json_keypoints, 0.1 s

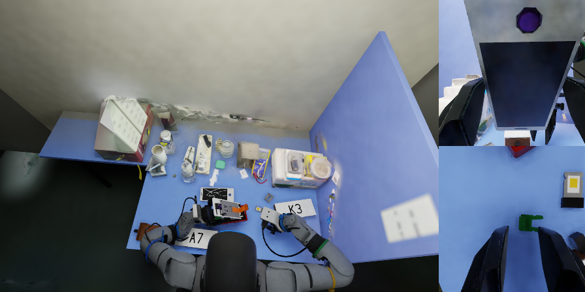R 197 -164 63, 12 39 -91, 94 -33 -2, 25. L 210 23 201, 18 -84 52, -98 -21 0, 64. Camera 6 42 1026, 50 2 -87, 8 -100 2
{"right": {"points": [182.8, -210.5, 172.2, 176.0, -156.1, 63.1, 218.6, -171.1, 62.3]}, "left": {"points": [188.8, 123.8, 138.5, 169.3, 14.7, 200.9, 251.4, 32.2, 200.7]}}

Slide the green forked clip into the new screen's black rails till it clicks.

{"right": {"points": [179.6, -212.1, 166.0, 171.5, -161.2, 55.2, 215.2, -177.0, 54.5]}, "left": {"points": [188.9, 123.8, 138.5, 174.9, 15.9, 200.8, 245.8, 31.0, 200.6]}}
